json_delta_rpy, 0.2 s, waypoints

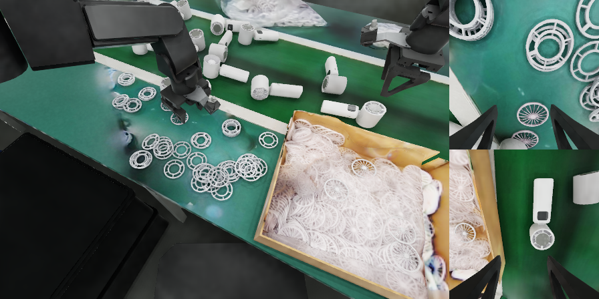R 564 -336 159, 0 -1 -100, 92 -39 0, 54. L 580 117 44, -3 -2 -100, -74 67 1, 61. Base. Camera 217 26 467, 50 0 -86, 0 -100 0

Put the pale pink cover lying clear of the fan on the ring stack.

{"right": {"position": {"x": 0.2, "y": 0.1, "z": 0.0}, "rotation": {"roll": -0.1, "pitch": 0.0, "yaw": 0.1}, "grip": 0.55}, "left": {"position": {"x": 7.3, "y": 21.9, "z": -0.8}, "rotation": {"roll": 0.3, "pitch": -0.7, "yaw": -0.4}, "grip": 0.63}, "base": {"forward": -0.1, "left": 0.0, "turn_left": 0.0}}
